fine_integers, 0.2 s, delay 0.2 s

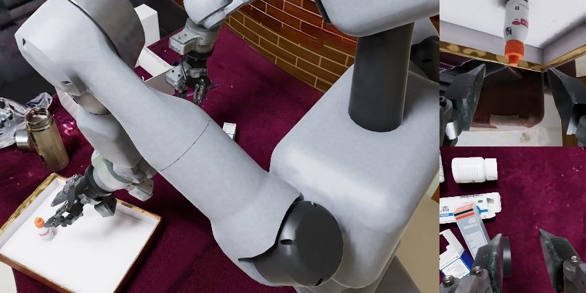R 466 -111 129, 10 17 -98, 99 3 11, 34. L 510 293 95, 59 44 -68, -60 80 0, 53. Camera -109 495 899, 41 -53 -74, -79 -61 0
46582,-11065,12896,-21327,-22261,-3059,3372,50951,29260,9541,-7396,22256,3186,5284

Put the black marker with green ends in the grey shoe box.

36320,-7671,11030,-18732,-23619,-1874,3416,50972,29267,9552,-7401,22262,3191,5326
